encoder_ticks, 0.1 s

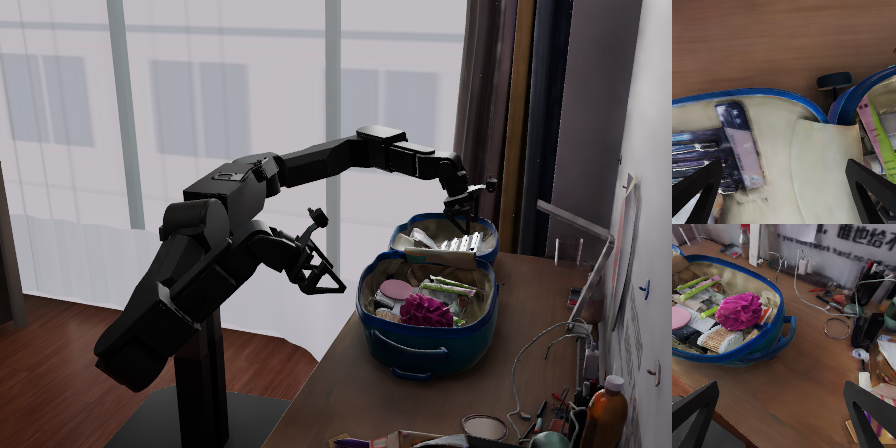R joints -11 69 -25 -122 -88 -1 74, 472 -352 269, 74 40 -54, 48 -88 1, 99. L joints 99 -40 -94 84 93 35 -72, 695 240 187, 38 -4 -92, -14 -99 -2, 95. Torso joints 160. Base. Camera 780 -1546 827, -23 91 -34, 97 25 0
1924,2828,1769,655,1042,2041,2884,99,3178,1590,979,3004,3112,2452,1232,95,160,0,0,2048

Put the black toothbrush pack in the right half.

1924,2828,1769,655,1042,2041,2884,99,3175,1581,979,2980,3117,2439,1230,96,160,0,0,2048
